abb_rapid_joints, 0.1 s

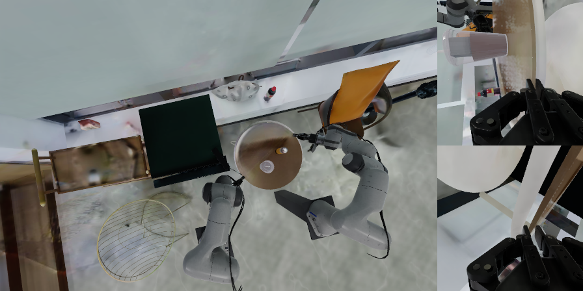R joints -38 94 5 -72 74 118 -103, 529 -455 495, 45 78 -43, -23 57 79, 15. L joints -24 97 0 -109 -144 82 107, 286 43 489, 47 -85 -24, -8 23 -97, 9. Camera 441 215 2034, 9 -2 -100, -23 -97 0
T_ROB_R: MoveAbsJ [-38.0,94.0,4.6,-71.5,74.0,117.7,-103.3], vmax, fine, tool0;
T_ROB_R: g_MoveTo 14.9;
T_ROB_L: MoveAbsJ [-23.5,97.0,-0.1,-109.3,-143.7,82.1,106.9], vmax, fine, tool0;
T_ROB_L: g_MoveTo 8.8;

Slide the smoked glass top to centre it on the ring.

T_ROB_R: MoveAbsJ [-37.2,96.3,4.5,-68.5,73.1,116.6,-101.6], vmax, fine, tool0;
T_ROB_R: g_MoveTo 0.2;
T_ROB_L: MoveAbsJ [-23.4,100.0,-0.8,-104.9,-145.1,84.2,105.8], vmax, fine, tool0;
T_ROB_L: g_MoveTo 0.4;
